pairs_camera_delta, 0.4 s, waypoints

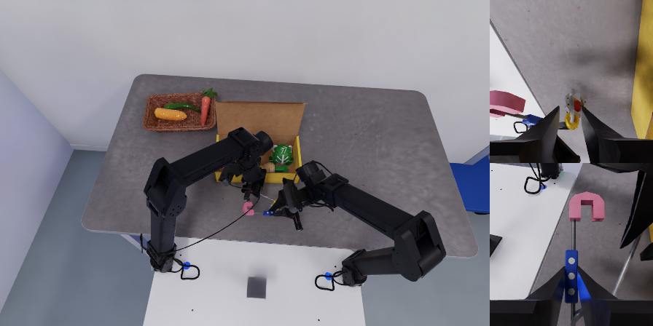R 89 160 900, -75 45 48, -18 -84 52, 14. L 47 98 922, 26 69 68, 27 -72 63, 24. Camera 957, 2 -50 -86

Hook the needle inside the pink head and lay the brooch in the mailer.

R: position x=+0 y=+0 z=+0 grip=-14 | L: position x=+2 y=+2 z=+5 rotation rx=+0.2 ry=-0.2 rz=+0.0 grip=-24
